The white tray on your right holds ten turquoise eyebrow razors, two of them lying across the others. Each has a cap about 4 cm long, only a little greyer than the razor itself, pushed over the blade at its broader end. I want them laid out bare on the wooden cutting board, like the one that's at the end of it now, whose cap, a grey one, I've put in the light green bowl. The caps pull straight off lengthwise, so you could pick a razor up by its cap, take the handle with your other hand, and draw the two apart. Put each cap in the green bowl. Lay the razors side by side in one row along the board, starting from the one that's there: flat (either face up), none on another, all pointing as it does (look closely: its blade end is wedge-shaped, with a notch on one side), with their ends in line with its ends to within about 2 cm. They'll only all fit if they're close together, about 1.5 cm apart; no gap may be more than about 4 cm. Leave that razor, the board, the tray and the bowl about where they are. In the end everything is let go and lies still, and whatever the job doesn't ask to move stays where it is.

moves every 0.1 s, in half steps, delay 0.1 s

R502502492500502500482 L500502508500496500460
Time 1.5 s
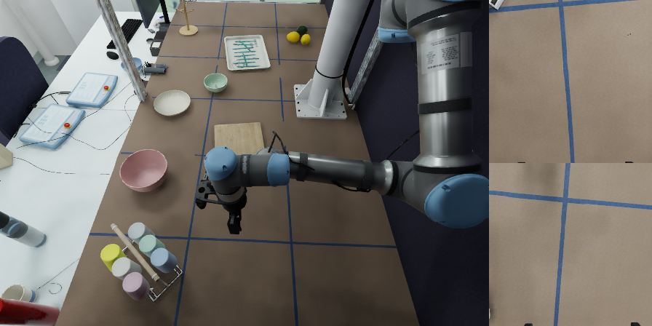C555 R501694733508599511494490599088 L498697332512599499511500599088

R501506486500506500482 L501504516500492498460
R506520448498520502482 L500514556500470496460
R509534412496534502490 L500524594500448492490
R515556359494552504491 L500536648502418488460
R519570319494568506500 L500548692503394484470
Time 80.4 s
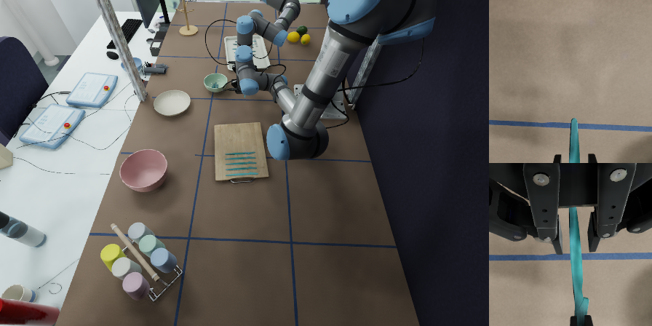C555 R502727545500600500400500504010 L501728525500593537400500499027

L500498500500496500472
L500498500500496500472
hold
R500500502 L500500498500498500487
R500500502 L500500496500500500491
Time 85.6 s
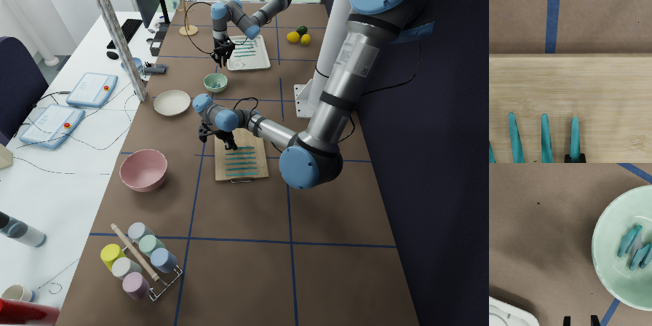C555 R470729584500600500416500445021 L490742439537593503492500600009

R563518720500348498500 L500502502
R560540716500352498500
R560558710500356500500
R551552678500378500500
R544538646500398500500
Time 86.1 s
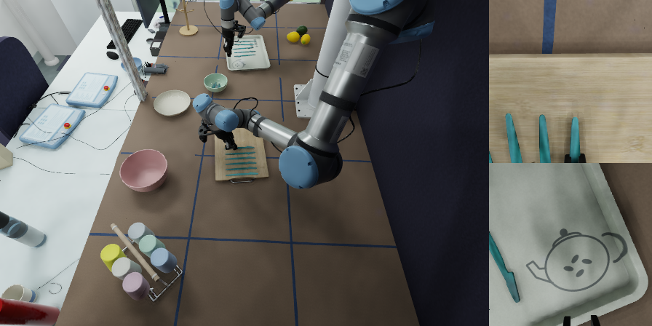C555 R479733616500600500479500402021 L490742439537593503492500600009

R530522599500430500500
R518512561500456500500
R509504534500476500500
R505502516500488500500
R502500508
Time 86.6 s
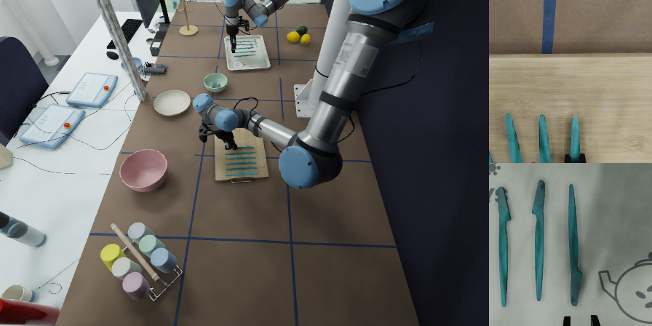C555 R484737631500600501515500401021 L491742439537593503492500600009

hold
hold
hold
hold
hold
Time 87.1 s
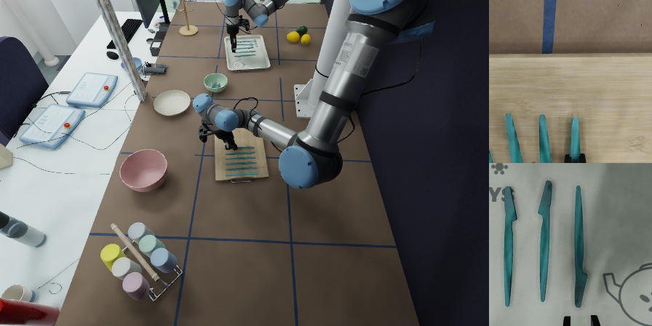C555 R484737632500600500517500401021 L491742439537593503492500600009

R502508498 L500500500500500500514
R506514500 L500500500500500500507
R516536501 L500500500500500500507
R528556505 L500498500500500500507
R528560505 L500480500
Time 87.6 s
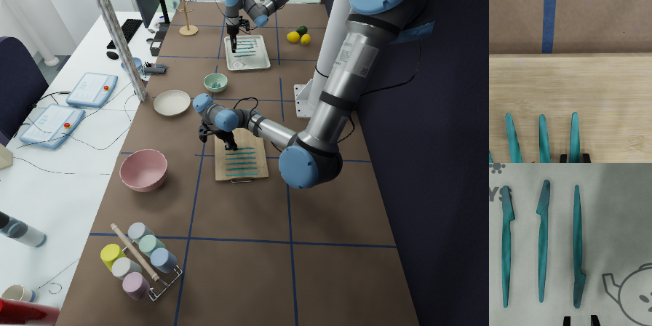C555 R484738632500600500516500401021 L491742439537593503492500600017

R526556505 L500460500
R518542503 L500434500
R512530504 L500414500
R508520502 L500420500
R506512502 L500434500
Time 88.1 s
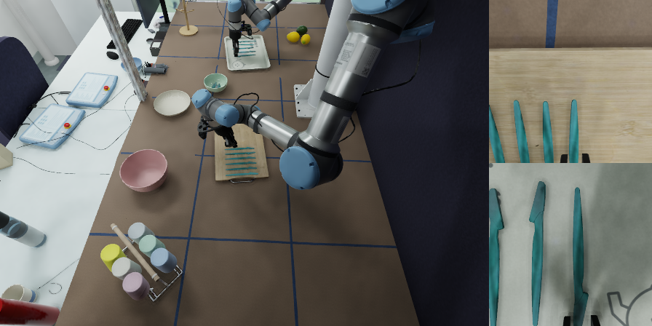C555 R487745632500600500516500401021 L491735439537593503492500600016

R504508502 L500456500
R504506502 L500474500
R502504502 L500486498
L500492498
hold
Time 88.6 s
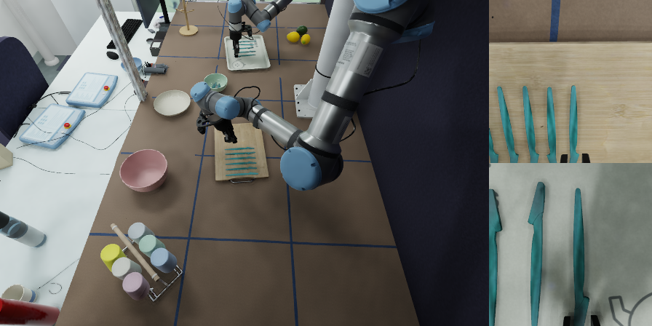C555 R488746633500600500516500401021 L491728439537593503492500600016

hold
hold
hold
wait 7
R500500498498500500478 L500502502500500498511
R500500498498498500478 L500500502500500498511
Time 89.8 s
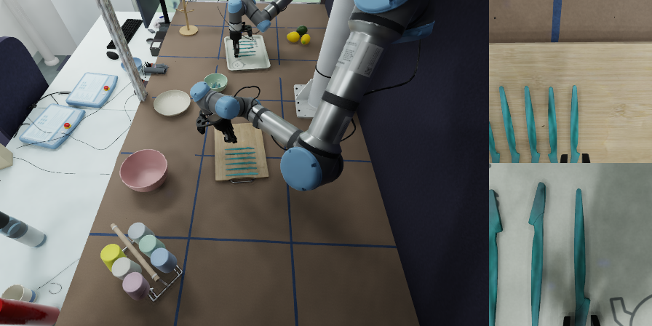C555 R488746633500600501516501401021 L490728439537593503492500600016

R500500498500498500478 L500500502500500500511
L500500502500500500511
R500490502500500500487
R500480502500500500491
R500440502500500500491 L500488502
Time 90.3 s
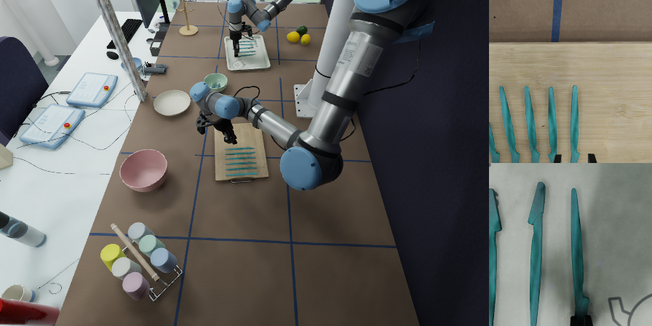C555 R488746633500600500517500401009 L491728439537593503492500600027

R500404498500502500491 L500474504
R505388476500514500491 L503450526500488500500
R508382454500528500491 L506428548500476500500
R516410401500558500491 L512434600500446500500
R524438353500586500491 L518448647500420500500
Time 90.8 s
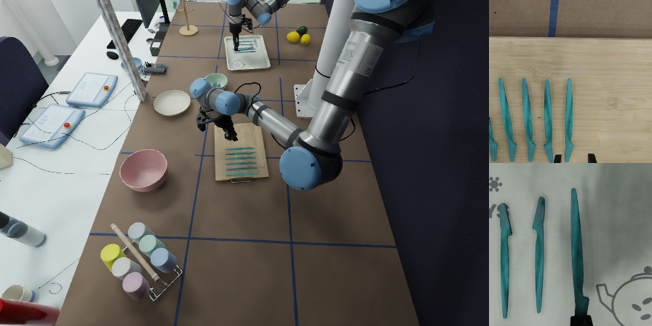C555 R488733630500600500512500401009 L491724442537593504488500599027

R530464307500612500491 L523466689500398500500
R528482337500592500491 L522482663500414500500
R531490317500604500491 L525490681502406500500
R523494365500574500491 L521494639502428498500
R528498341500590500491 L522496663502416498500
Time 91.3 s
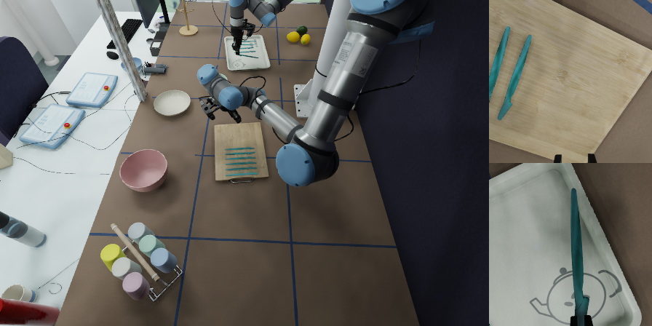C555 R492727607500600500464500407009 L494719465531593519447500585027

R531498317500604500491 L525498687502402498500
R536500284500624500491 L529498717500386500500
R539502262500638500491 L529498739500374500500
R540500254500642500491 L529498735502376500500
R542500252500642500491 L529498727502380500500
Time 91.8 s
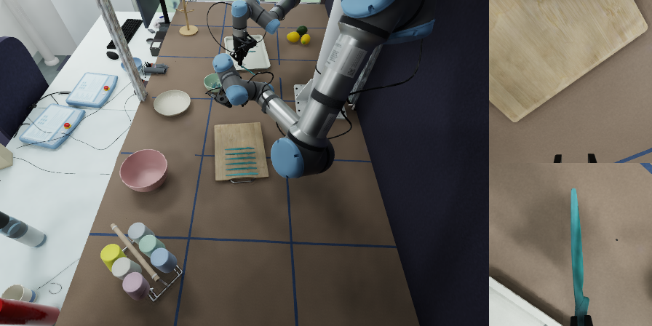C555 R496727579500600500420500441009 L497719493518593531413500549027

R538500286500622500491 L523496681504404500500
R533500321500602500491 L517496633504428500500
R523500375500570500491 L511498582502456500500
R517500419500544500491 L506498546502474500500
R510500454500524500491 L503500524500488500500
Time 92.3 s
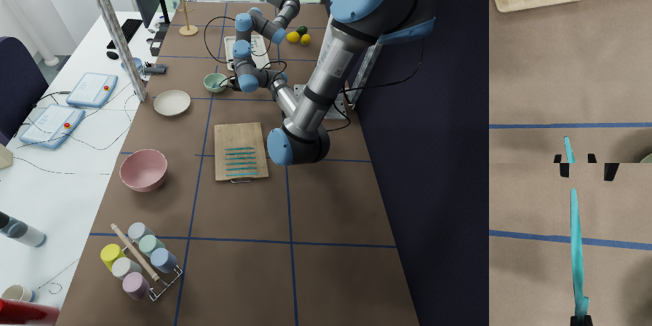C555 R500727549500600500400500496009 L501718518501593537400500504027

R507500476500512500491 L500500510500494500500
R506500488500506500491 L500502504
R504500492
R504500496
hold
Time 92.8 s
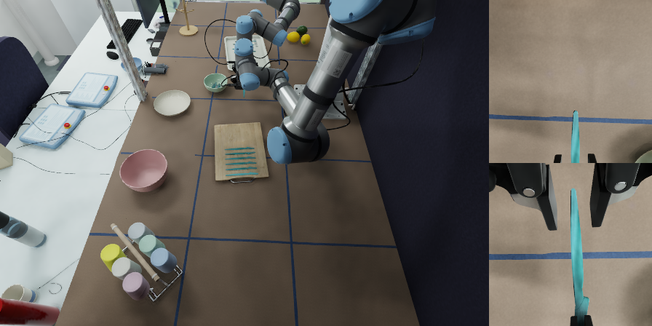C555 R501727545500600500400500504009 L501718521500593537400500500027

hold
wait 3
L500502502
L500506502
L500522510
L501536518
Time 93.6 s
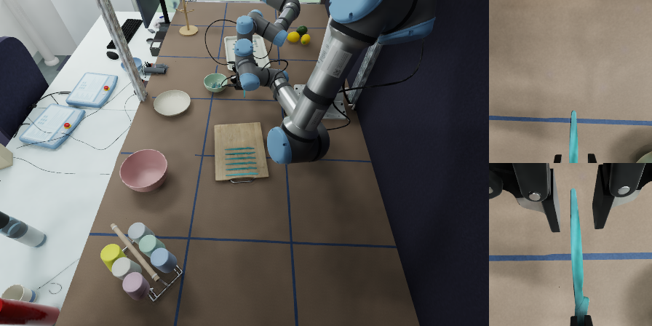C555 R502727545500600500400500504009 L501719521500593537400500500027

L499548526
L499556530
L499548526
L501536522
L501524514
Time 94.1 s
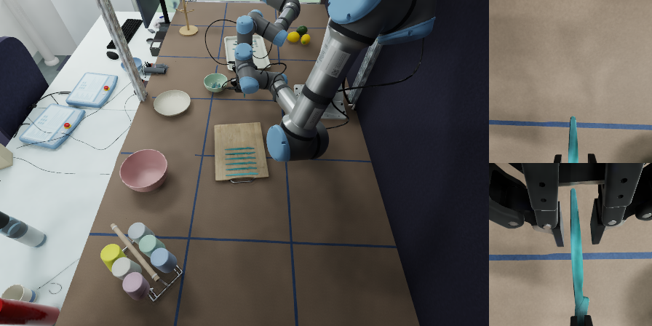C555 R502727545500600500400500504009 L501726524500593537400500500027

L500512510
L500506506
L500502504
hold
L500500502500500500473
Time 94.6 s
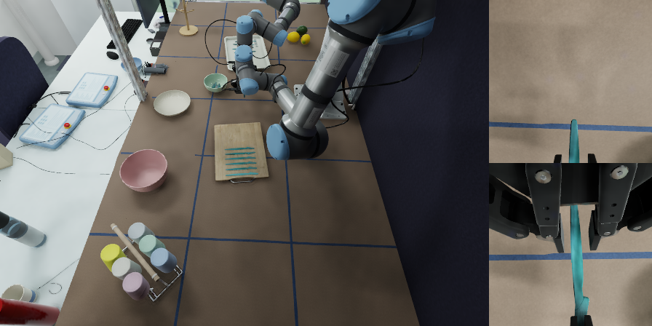C555 R502727545500600500400500504009 L501728525500593537400500500027

L500498502500498500473
L500498502500498500473
hold
L500500498500500500488
R500500502 L500500498500500500491
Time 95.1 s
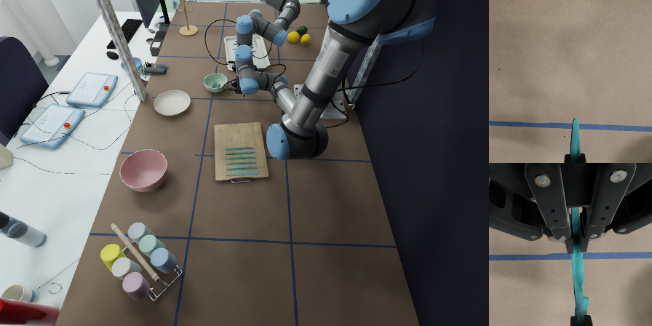C555 R502727545500600500400500504009 L501728525500593537400500500009

R500500510 L500500488500500500491
R501500520 L501500478500500500491
R499500532 L501500466
R500500544 L500500456
R496500540500500500495 L496498450500506500491
R493500536 L494498448500510500491
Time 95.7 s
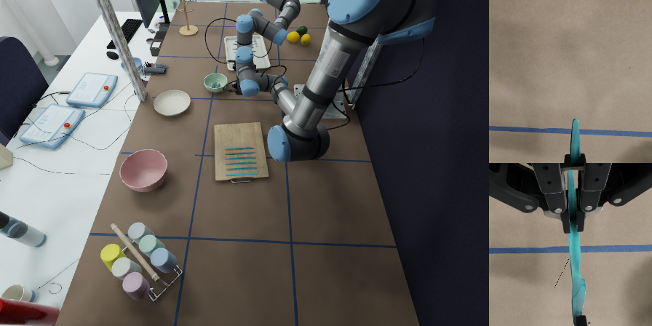C555 R502727548500600500400500504000 L501728522500593537400500500009

R461500530 L489498418500532500491
R500500500 L500500500500500500491
R500500500 L500500500500500500491
R510500496 L503500516500492500491
R510500496 L504502512
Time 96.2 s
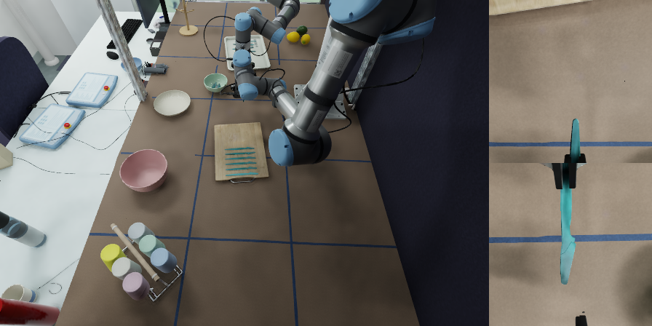C555 R500727551500600500400500504000 L501728517502593537400500504009

R508500496 L502502504
R506500498
R504500498
hold
hold
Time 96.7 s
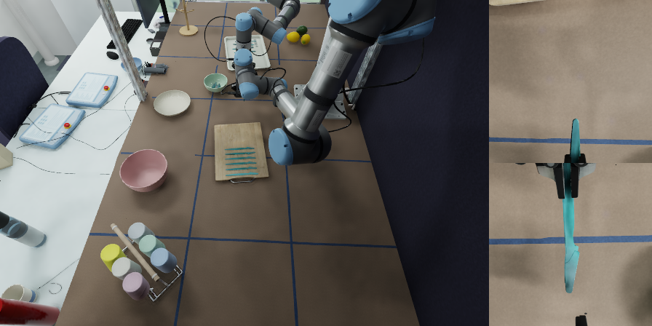C555 R501727551500600500400500504000 L501728518501593537400500502009

hold
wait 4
R500500500500500500527
R500500500500500500527
R500502494500500500527
R501502486500502500527
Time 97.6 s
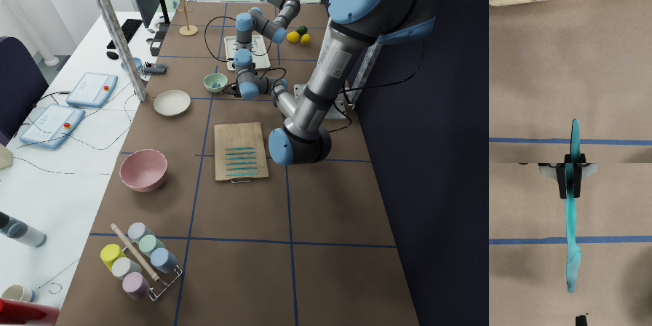C555 R501727551500600500400500504004 L501728518501593537400500502009

R503504466500502500518
R504508448500504500500
R505508436
R507510430500506500500
R506508442
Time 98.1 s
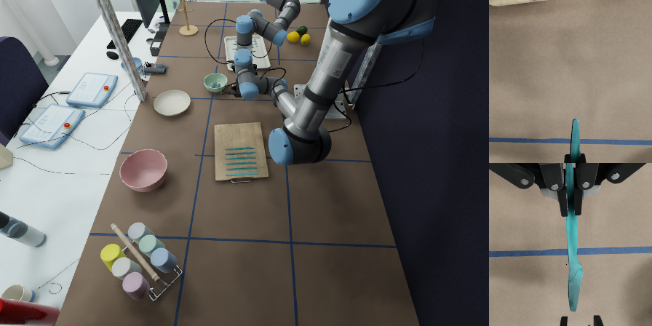C555 R501728545500600500400500506027 L501728518501593537400500502009

R504506454
R503504470
R501502482
R502502490
R500502494
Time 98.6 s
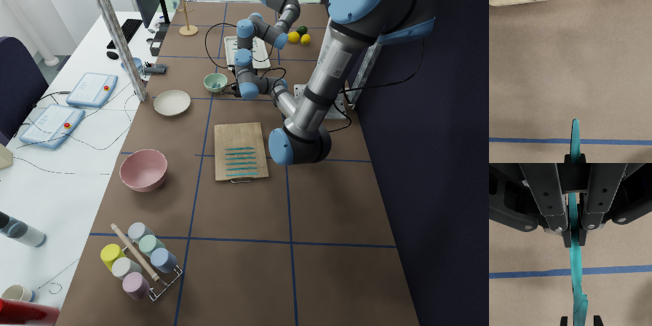C555 R502728539500600500400500507027 L501728518501593537400500502009

hold
hold
hold
hold
hold
R500500502500498500473
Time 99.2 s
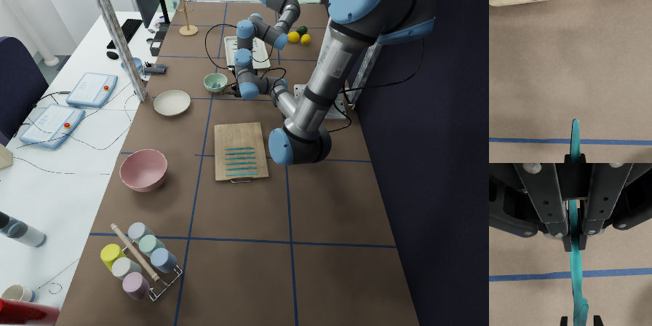C555 R502729538500600500400500508027 L501728518501593537400500502009

R500500502500498500473
R500500502500498500473
hold
R500500504500500500482
R500500504500500500489
